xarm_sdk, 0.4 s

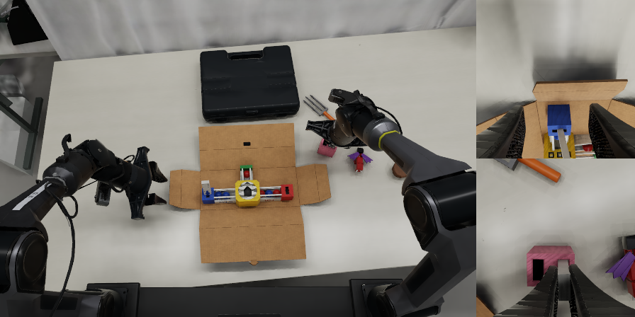R 382 -238 76, 24 -9 -97, -32 -95 1, 8. L 253 195 88, 1 -42 -91, 100 2 0, 48. Camera -2 1 868, 39 1 -92, -1 -100 -2
right.set_servo_cartesian([382.0, -238.2, 76.4, 179.7, -14.5, -18.7])
right.set_gripper_position(65)
left.set_servo_cartesian([253.0, 195.4, 87.6, -179.9, 24.9, 91.3])
left.set_gripper_position(410)

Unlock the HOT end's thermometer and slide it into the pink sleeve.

right.set_servo_cartesian([381.8, -239.2, 74.3, 179.7, -15.2, -18.9])
right.set_gripper_position(0)
left.set_gripper_position(412)
